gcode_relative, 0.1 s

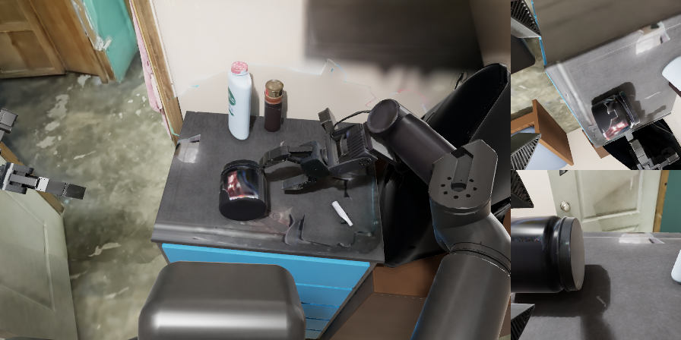R 508 -27 99, -8 82 -56, 5 -56 -83, 102. L 380 370 170, 17 -76 -63, -40 -64 66, 103. Camera 0 -48 867, 57 5 -82, 10 -100 0

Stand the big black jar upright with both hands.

T1 G91 G1 X0.0 Y0.0 Z0.0 A0.0 B0.0 C0.0 S102.8
T2 G91 G1 X13.2 Y-20.0 Z-5.8 A-1.9 B3.0 C-0.1 S103.0
